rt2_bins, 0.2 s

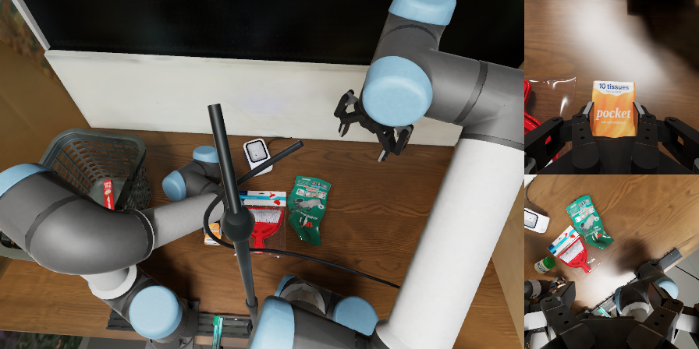R 276 -203 576, 0 0 -100, -66 -75 0, 85. L 290 161 76, -44 -3 -90, -2 100 -2, 43. Camera -145 -12 1081, 55 2 -83, 5 -100 1

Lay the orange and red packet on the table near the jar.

0 128 128 128 128 128 128 0 128 128 118 128 128 128 245
